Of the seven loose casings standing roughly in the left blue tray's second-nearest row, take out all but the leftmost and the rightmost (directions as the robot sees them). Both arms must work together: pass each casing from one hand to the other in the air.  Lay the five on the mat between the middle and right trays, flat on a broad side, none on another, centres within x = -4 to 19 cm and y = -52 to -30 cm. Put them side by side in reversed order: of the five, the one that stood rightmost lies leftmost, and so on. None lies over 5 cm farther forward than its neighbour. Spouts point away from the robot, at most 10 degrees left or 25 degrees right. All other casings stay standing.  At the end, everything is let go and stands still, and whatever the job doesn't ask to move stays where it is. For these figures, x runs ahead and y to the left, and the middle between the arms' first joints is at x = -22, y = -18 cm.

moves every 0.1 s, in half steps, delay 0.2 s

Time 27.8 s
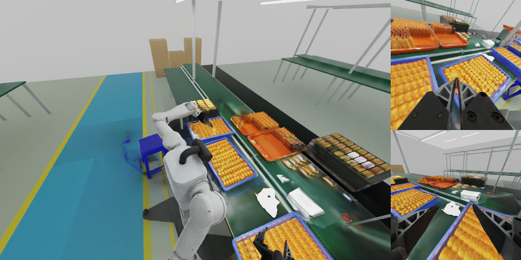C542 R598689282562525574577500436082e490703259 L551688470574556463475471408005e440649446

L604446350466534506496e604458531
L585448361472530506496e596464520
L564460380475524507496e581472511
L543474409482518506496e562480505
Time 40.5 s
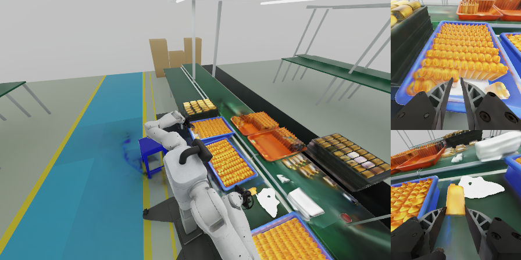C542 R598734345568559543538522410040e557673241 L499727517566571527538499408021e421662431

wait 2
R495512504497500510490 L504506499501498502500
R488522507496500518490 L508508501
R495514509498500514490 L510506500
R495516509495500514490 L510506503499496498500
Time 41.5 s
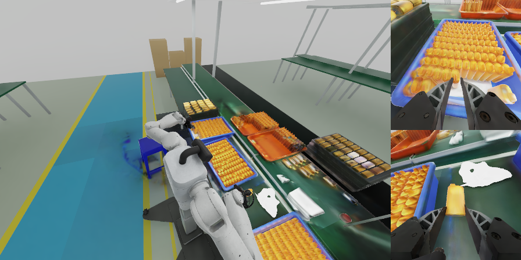C542 R594741347555574539533524409040e559676244 L502730518565571528540500408021e422663432

R497514510497500512490 L508508501
R497514510497500512490 L510508500
R489520511495500516490 L510510503
R493518513495500516490 L508512504
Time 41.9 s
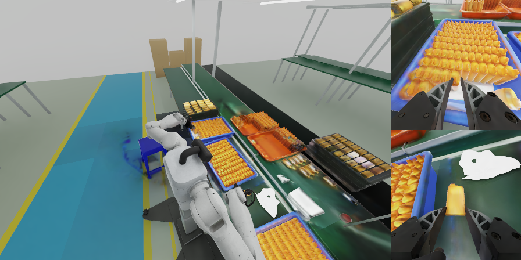C542 R591745348545581537531524408040e560678246 L504732518564570530542500409021e423663433

R494516512497500512490 L506510505
R503508508 L505508504
R502508503 L504506502
R501504502500500500514 L501504502500498500478
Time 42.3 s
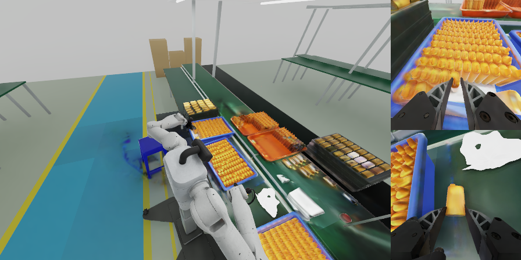C542 R589749350538586535529525408040e561680249 L505734519564570530542500409021e424663434

R501504502501500502507 L501500502500498500478
R498502501501500502505 L502500499500500500491
L502500499500500500496
L500500500500500500496
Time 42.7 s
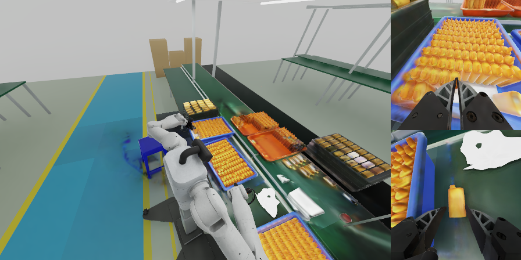C542 R590749350537586535529525408047e561680249 L505734519564570530542500409005e424663434

hold
R502490499 L500488500
R502478496 L500476500
R504476499 L500478500
R510476497501500494500 L497482500
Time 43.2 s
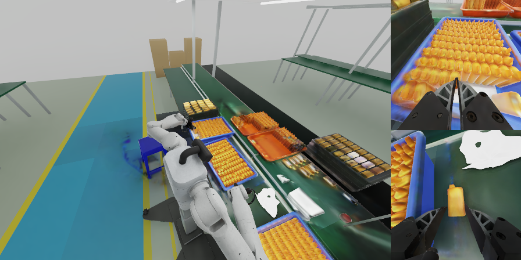C542 R589747349537586535529525407047e561679248 L505732519564570530542500409005e424663434

R515476491501500492500 L497482500
R519474488503500490500 L498478501
R517476489504500492500 L498478501
R512480493502500493500 L498484501
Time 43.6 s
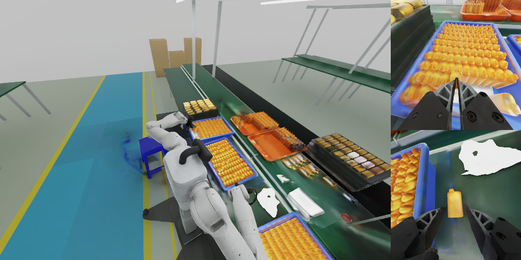C542 R592743348541584535530524408047e561676246 L505728519564570530542500409005e423663433

R514480492502500493500 L500484500
R514478489504500492500 L499482498
R517476487503500490500 L500478500
R514478489501500492500 L497478500
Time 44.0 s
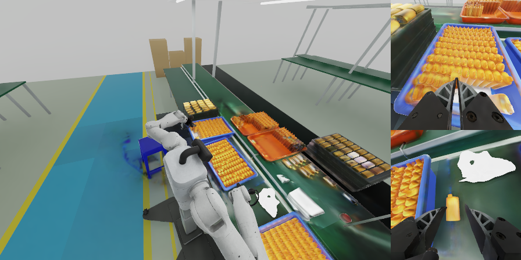C542 R595739345546581537531524408047e560672243 L506724519564570530542500409005e423662433

R512482493502500493500 L497482500
R512478499506500488519 L498482501
R512474503507500482519 L498478501
R506474505505500481510 L498472501
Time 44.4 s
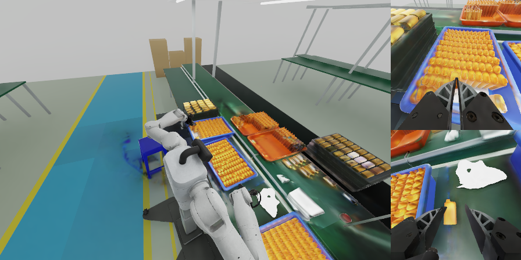C542 R598735344551577538532524408055e559669241 L505720519564570530542500409005e422662432

R502480506505500484500 L498476501
R502482506503500485500 L498478501
R506480505505500484500 L497476500
R506476508507500482500 L498474501
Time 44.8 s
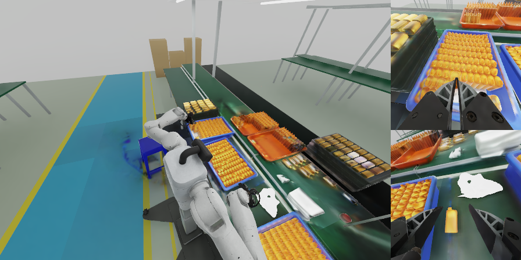C542 R601729344562568540535522409065e558669240 L505715519564570530542500409005e422662432

R504482505505500484500 L500478500
R498494501502500493500 L500488500
R494502502
R497500502
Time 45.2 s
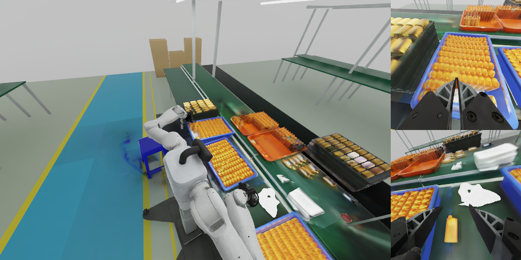C542 R602725345569559542537522410065e558670240 L506711519564570530542500409005e421661432

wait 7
L515494493497504500496e505496506
L558478473492514493496e517486522
L617454443486528488496e536472540
L662438406482540486496e555458556
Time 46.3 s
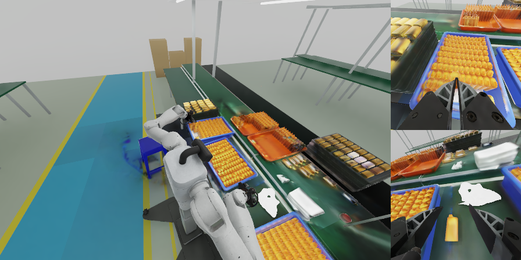C542 R602725345568559542537522410065e558670240 L510710517567570526539497408005e424659434

L688428368476550485496e574450564
L695422330469558486496e591446566
L684418300463562488496e605444561
L660424281461564492496e615448551
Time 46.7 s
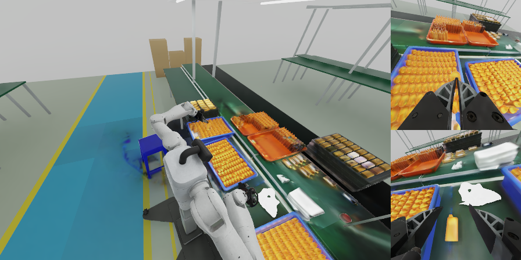C542 R602725345568559542537522410065e558670240 L546694491577562488505476403005e437651444

L629434277460560498496e616454539
L598432296464554500496e608456526
L569438321469546499496e595466515
L544460363474534502496e573478507
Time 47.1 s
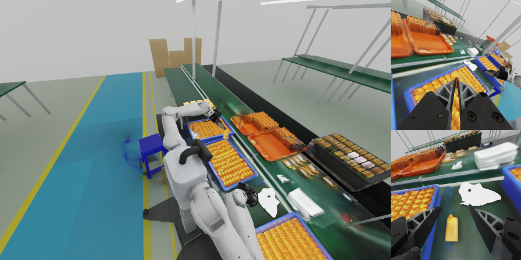C542 R602725345568559542537522410065e558670240 L573678446564548440464450421005e457642453

L522480417485520504496e545488503
L508494468496508501496e520494500
L502498493
hold
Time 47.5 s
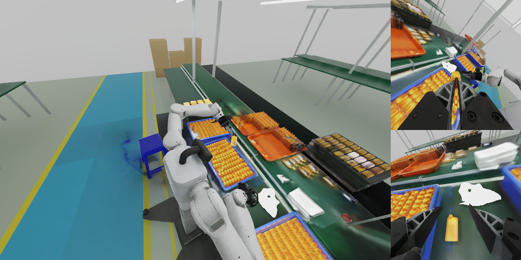C542 R602725345568559542537522410065e558670240 L579673427553541426453441434005e468638454

hold
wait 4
R502496509500498497500e502502503
R506486534504492489500e510514513
R510472565510486480500e519528528
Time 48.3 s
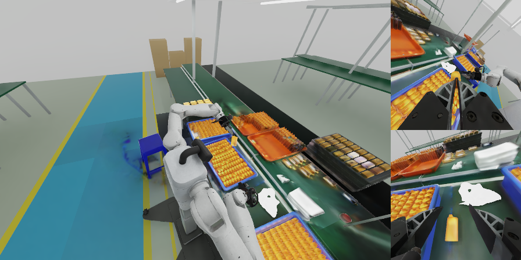C542 R602725346568559543538522410065e559671242 L579673427553540425453441435005e468638454

R508458595512480473500e530540545
R497442621513474465500e540542562
R480426639514468456500e547538577
R459416650514462449500e553528588
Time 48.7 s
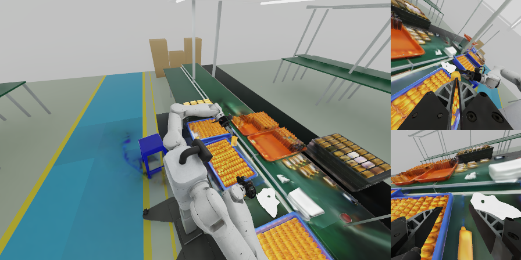C542 R602713369571536560558519421065e566678253 L579673427553540425453441435005e468638454

R438410649513460445500e553516595
R419410638513460445500e552502597
R409420618511460446500e547490590
R409436592508466451500e537484578
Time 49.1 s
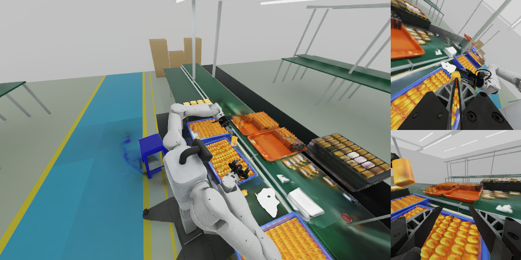C542 R587694399558502582582497442065e575681270 L579673427553540425453441435005e468638454

R426456564505474464500e526484560
R455474537503484478500e515488536
R487492513500496490500e505494514
hold
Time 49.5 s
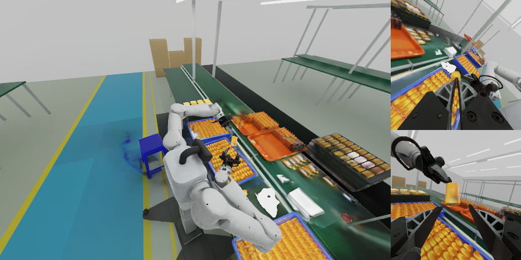C542 R574686410542488590588480456065e580679281 L579673427553540425453441435005e468638454

hold
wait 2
R505500504502500499491 L499500496
R505500506502500499490 L497500492
R503500508500500500494 L495500491
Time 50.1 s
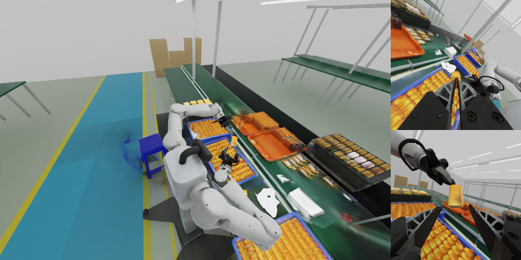C542 R574686411542487590587479456061e581679282 L579673427553540425453441435005e468638454

R503498508 L495500494
R505496506 L495502494
R505496506 L496502495
R505496506 L498500494e499490498
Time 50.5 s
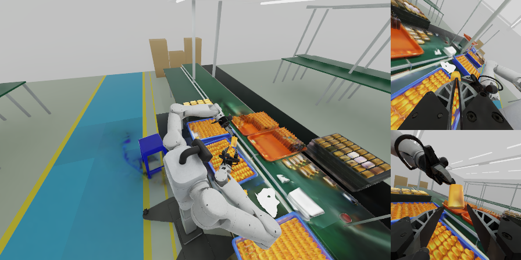C542 R575686412542487590587479456056e581679283 L578673425553540425453441435005e467638454

R505496506 L498500494e499488498
R504496505 L498500494
R504498505 L498500494
R505498506 L496500495
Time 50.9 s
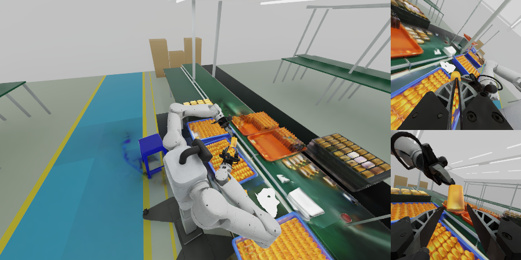C542 R575686413542487590587479456056e581679284 L578673424553540425453441435005e467637454

R505496506 L496502495
R504496505 L496502495
R504496505 L495502494
R505496506 L496500495
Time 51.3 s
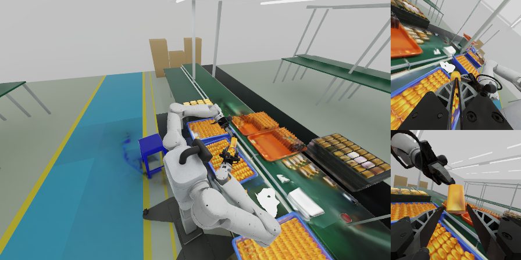C542 R576685414542487590587479456056e581679285 L577673423553540425453441435005e466637454

R504496505 L496500495
R502498503500500500460 L499502498
R501498502500500500460
R501498502500500500460
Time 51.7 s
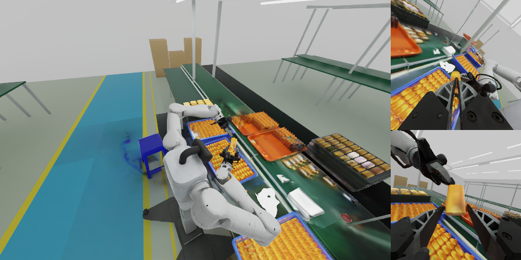C542 R576685415542487590587479456042e581679285 L577673423553540425453441435005e465637454

R501498502500500500460
R501498502500500500460
R500498500500500500460
R502498499 L499500498498500501518
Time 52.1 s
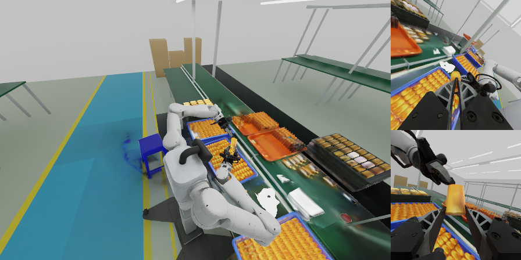C542 R576685415542488590587479456040e581679285 L577673423553540425453441435005e465637454

L499500498498500501518
L500500500500500500512
hold
hold
hold
